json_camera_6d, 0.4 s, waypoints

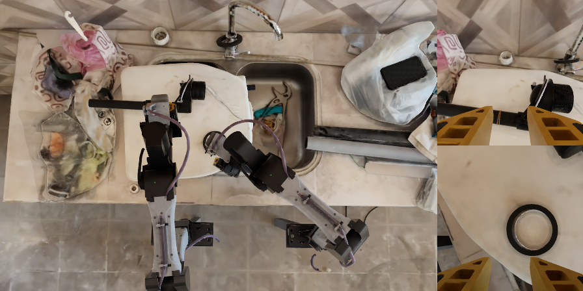R 9 25 1121, -52 -13 85, 46 -87 14, 31. L -156 -107 1053, -8 -80 60, 100 -8 2, 28. Camera 1343, 0 -14 -99
{"right": {"position": [0.009, 0.025, 1.121], "rotation": [-0.720, -0.467, -0.514, 0.464, -0.874, 0.145], "gripper": 0.031}, "left": {"position": [-0.156, -0.107, 1.053], "rotation": [-0.037, -0.600, -0.799, 0.996, -0.085, 0.017], "gripper": 0.028}}

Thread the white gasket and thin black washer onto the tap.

{"right": {"position": [-0.026, 0.019, 1.204], "rotation": [-0.732, -0.445, -0.517, 0.448, -0.885, 0.127], "gripper": 0.031}, "left": {"position": [-0.157, -0.105, 1.054], "rotation": [-0.037, -0.605, -0.796, 0.996, -0.084, 0.018], "gripper": 0.028}}
